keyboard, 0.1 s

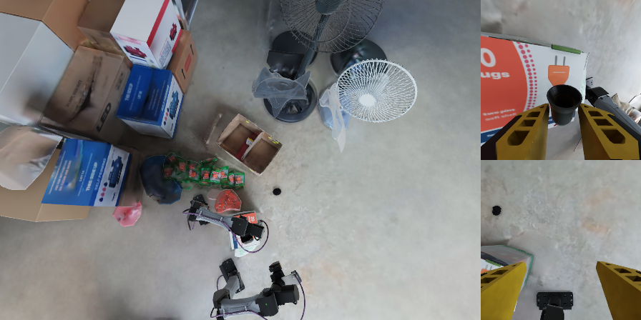R 220 1145 -320, 43 88 21, 45 0 -89, 93. L 36 1212 -144, 12 92 -38, 28 -40 -87, 35. Camera 1452, 0 97 23, 100 0 0

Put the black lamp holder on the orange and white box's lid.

L> f5 x35
